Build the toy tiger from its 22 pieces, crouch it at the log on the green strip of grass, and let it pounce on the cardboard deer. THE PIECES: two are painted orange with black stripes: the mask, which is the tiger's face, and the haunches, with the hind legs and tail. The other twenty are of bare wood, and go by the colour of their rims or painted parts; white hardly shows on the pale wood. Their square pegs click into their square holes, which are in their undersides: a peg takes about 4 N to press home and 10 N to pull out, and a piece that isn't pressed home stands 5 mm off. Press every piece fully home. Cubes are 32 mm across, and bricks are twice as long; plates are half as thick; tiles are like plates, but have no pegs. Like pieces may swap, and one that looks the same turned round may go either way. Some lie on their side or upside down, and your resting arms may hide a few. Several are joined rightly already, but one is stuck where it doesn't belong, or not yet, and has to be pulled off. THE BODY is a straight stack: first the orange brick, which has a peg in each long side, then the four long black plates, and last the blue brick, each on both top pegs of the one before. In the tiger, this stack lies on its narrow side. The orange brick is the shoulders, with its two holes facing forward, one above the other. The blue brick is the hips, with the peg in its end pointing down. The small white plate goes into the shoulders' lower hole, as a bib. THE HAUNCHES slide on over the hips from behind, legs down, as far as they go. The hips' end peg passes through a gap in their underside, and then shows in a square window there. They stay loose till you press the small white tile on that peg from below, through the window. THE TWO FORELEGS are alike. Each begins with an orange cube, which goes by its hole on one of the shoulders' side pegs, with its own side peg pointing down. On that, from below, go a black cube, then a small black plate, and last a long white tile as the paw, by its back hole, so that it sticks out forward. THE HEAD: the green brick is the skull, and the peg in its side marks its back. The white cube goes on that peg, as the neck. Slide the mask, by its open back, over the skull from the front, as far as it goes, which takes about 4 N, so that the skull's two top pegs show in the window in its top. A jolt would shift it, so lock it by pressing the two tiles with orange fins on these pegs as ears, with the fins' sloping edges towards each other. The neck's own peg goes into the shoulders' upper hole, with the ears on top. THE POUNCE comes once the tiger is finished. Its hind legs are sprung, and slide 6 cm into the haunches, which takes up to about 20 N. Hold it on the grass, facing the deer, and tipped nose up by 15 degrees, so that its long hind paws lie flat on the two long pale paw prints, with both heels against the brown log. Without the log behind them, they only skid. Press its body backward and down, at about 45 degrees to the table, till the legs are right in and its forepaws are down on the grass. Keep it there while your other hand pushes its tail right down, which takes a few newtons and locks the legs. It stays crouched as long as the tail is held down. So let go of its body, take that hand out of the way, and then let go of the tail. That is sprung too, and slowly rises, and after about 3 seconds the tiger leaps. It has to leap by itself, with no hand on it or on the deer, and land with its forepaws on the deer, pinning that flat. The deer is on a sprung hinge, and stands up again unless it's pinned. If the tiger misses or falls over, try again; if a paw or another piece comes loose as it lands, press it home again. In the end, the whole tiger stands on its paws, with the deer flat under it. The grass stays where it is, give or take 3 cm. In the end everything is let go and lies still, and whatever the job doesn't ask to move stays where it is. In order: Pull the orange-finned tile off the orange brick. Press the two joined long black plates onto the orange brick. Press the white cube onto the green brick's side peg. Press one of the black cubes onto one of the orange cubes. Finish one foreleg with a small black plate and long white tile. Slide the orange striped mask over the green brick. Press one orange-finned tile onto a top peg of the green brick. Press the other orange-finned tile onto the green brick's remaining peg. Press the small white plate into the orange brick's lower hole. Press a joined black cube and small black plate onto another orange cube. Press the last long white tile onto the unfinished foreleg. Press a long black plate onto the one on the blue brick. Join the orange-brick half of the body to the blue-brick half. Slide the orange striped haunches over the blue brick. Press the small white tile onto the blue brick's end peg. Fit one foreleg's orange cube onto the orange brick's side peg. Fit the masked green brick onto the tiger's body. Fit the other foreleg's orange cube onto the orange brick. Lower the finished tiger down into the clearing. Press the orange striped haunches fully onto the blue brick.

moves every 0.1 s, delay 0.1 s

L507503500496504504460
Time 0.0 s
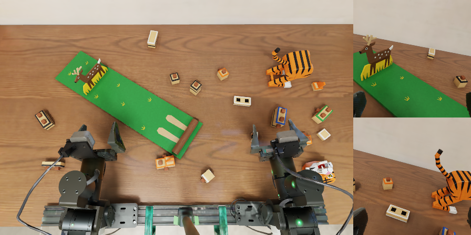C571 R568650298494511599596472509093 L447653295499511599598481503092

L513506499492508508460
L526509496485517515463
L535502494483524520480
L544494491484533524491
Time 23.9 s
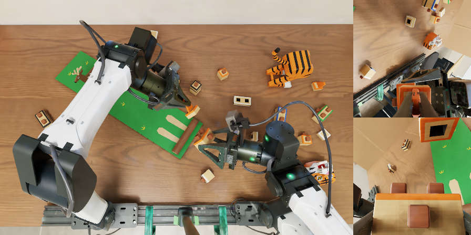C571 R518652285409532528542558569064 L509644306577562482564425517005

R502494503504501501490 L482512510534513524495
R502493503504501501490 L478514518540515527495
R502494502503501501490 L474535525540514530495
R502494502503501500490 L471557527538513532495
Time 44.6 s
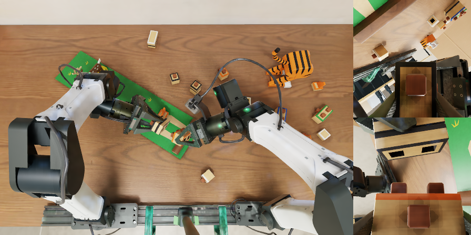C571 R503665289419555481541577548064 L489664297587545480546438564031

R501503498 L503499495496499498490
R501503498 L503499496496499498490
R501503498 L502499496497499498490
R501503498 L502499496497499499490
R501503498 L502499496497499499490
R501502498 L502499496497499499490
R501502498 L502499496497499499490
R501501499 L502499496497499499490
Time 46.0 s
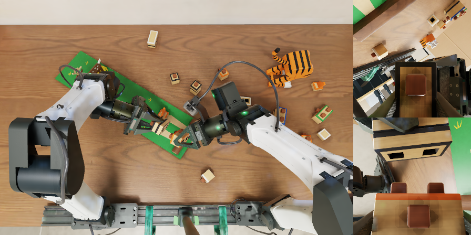C571 R501666289418554482538576552064 L489664297587545480546439565031

R493502505 L502498497
R494503505 L502499497
R494502507 L502499497
R494498510 L503498496
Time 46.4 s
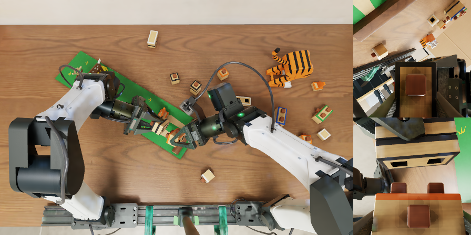C571 R499667289418554482538576553064 L489664297587545480546439565031

R493495511 L503498496497500498490
R493492513504501500490 L504498495497500498490
R493490513505501501490 L504498495497500498490
R495490512505501501490 L504498496
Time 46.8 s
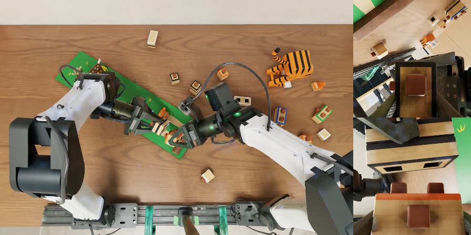C571 R498668290418554481539576552064 L490664297587545480546439565031

R496491511504501501490 L503499496
R496492510504501500490 L502499496
R496492510504501500490 L502499496
R496491510504501500490 L502499496
R497492510504501500490 L502499496
R497492510504501500490 L502499496
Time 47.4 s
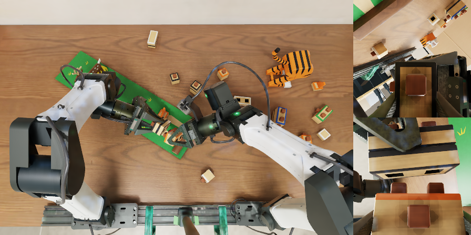C571 R497667290418554481538576552064 L490664296587544479546439565031

R497493509504501500490 L502499497
R497493509504501500490 L502499498
R497493509504501500490
R497493509504501500490
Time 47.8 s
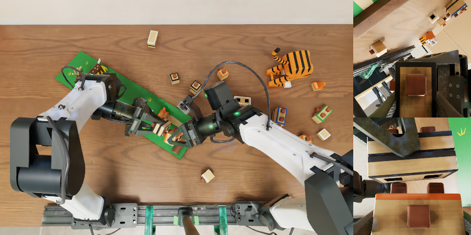C571 R497667290418554481538576552064 L490664296588543479545440566031

R497493509504501500490
R498494508504501500490
R498494507503501500490
R498494507503501500490
R498494507503501500490
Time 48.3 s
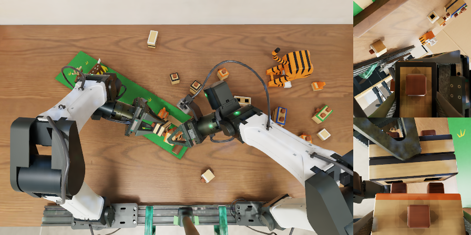C571 R497667291418554482538576553064 L491664296588543479545440566031

R498494507503501501490
R498494507503501501490
R500497503502500500490
R502500498500500500490
R503500498
R504500497
R505500497
R505500497
R513498494499500500490
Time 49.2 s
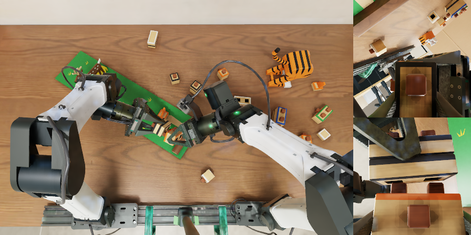C571 R497667291418554482539576552064 L491664296588543479545440567031

R521496491497501500490
R522495490 L499499501
R518493491502500503490 L499499502
R511496490501499503490 L499499502
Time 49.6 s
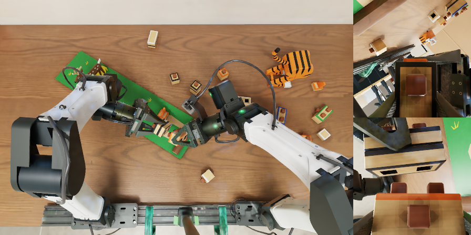C571 R501666290419556482541576550064 L491664295588542478545441567031

R508500490 L499499502
R504501492 L499499502
R501501494 L499499502
R499501495 L499499502
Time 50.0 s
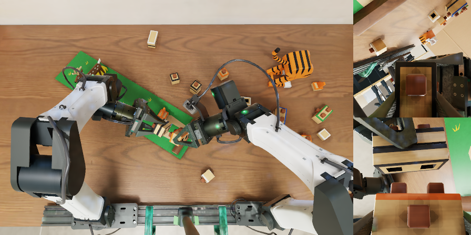C571 R502665290418555482540576551064 L491664295588542478545441567031

R498501496 L499499502
R500502496 L499499502
R500502496 L499499502
R500503495 L499499502
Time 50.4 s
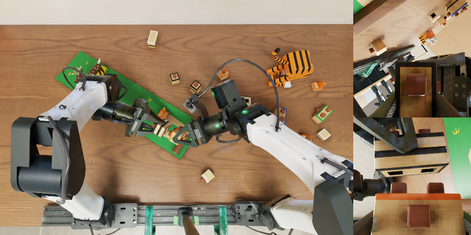C571 R501665291418555483540576551064 L491664295588542478545441567031

R500502496 L499499502
R500502495 L499499502
R500502495 L499499502
R500502495 L499499502
R501502496
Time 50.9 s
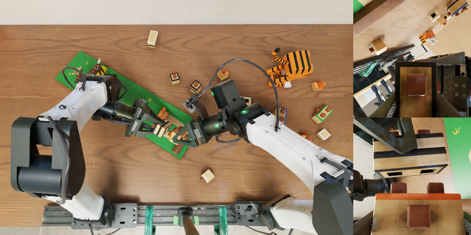C571 R501665291418555483540576551064 L491664295588542478545441567031

R501502496 L500499502
R501502496 L500499502
R501502496 L500499502
R501502496 L500499502
R501502496 L500500502
R501502496 L500500502
R501501496 L500499502
R501501496 L499499502
R501501496 L500499502
R501501496 L500500502
R501501496 L500500502
R501502496 L500499502
R501502496 L500499502
R501503497 L500499502
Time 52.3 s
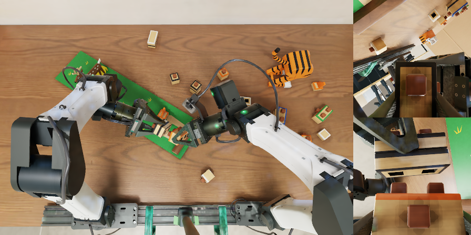C571 R501665290418554482539577551064 L491664295588542478545441567031

R501503497 L500499502
R501503497 L499499502
R502503497 L499500502
R501503497
R501503497
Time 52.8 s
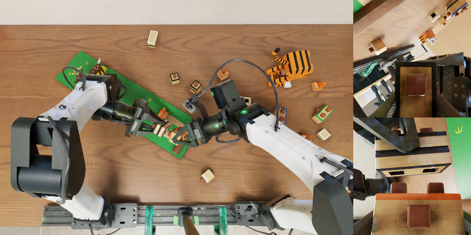C571 R501665290418554482539577551064 L491664295588542478545441567031

R502503497
R500502498
R498502500499499498490
R496502500
R495502501
R495500503
R494499505
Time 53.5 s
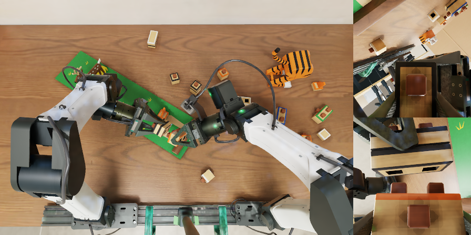C571 R500666289418554480539578549064 L491664295588542478545440566031

R494498506 L501500500
R494497506 L501500499
R495497506 L502500499
R496497506 L502499498499500499490
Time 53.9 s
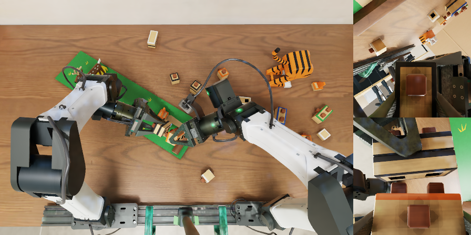C571 R499665290418554479539578550064 L491664295588542479545440566031

R497498506 L501499498
R498499505 L501499498
R499500504 L501499498
R499500504 L501499498
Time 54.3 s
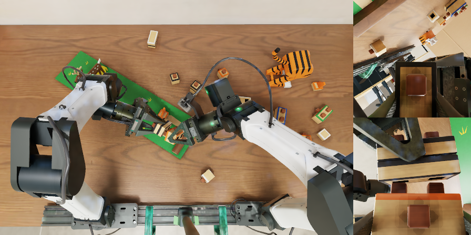C571 R498665291418554480539578550064 L491664296588543479545440566031

R499500504 L501499498
R499500504 L501499498
R499500504
R499500503
